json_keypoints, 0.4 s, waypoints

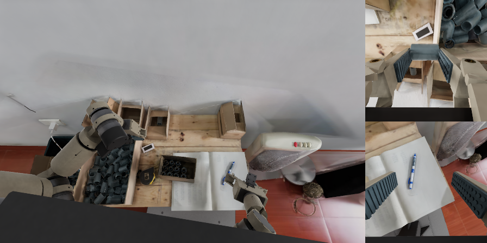R 319 -181 137, 45 -13 -88, -28 -96 0, 76. L 443 265 140, 20 -4 -98, -11 99 -6, 40. Base. Head 8 62. Camera 174 8 831, 47 10 -88, 14 -99 -3
{"right": {"points": [264.3, -165.0, 243.3, 332.0, -134.8, 137.5, 305.1, -226.5, 137.3]}, "left": {"points": [419.0, 269.2, 257.1, 439.3, 294.8, 137.8, 445.7, 235.3, 141.3]}, "base": [0.0, 0.0, 0.000], "head": [0.140, 1.080]}

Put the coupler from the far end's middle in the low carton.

{"right": {"points": [264.2, -165.1, 243.2, 332.0, -134.9, 137.5, 305.1, -226.7, 137.3]}, "left": {"points": [483.5, 213.7, 249.3, 506.4, 228.3, 130.5, 509.8, 185.8, 133.6]}, "head": [0.138, 1.077]}
